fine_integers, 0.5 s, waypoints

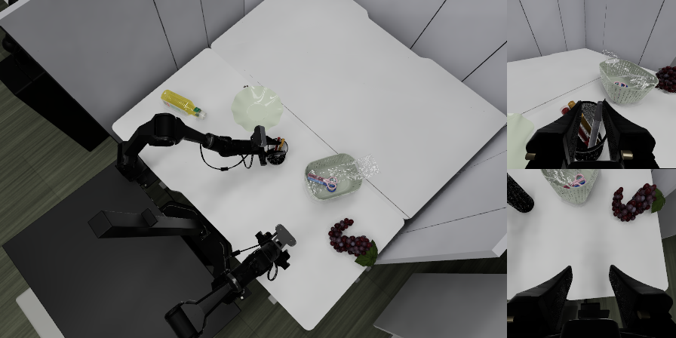R 214 -315 202, 45 0 -89, 1 -100 0, 58. L 474 -37 139, 78 -54 -30, -57 -82 -1, 32. Camera 77 -315 1392, 20 21 -96, 75 -66 1
21369,-31498,20245,-30560,-120,-7270,5835,47439,-3711,13906,21762,-6893,16026,3176

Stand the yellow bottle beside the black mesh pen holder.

21364,-31499,20236,-30559,-129,-7267,5950,42819,5105,16704,24165,-10091,14525,4343
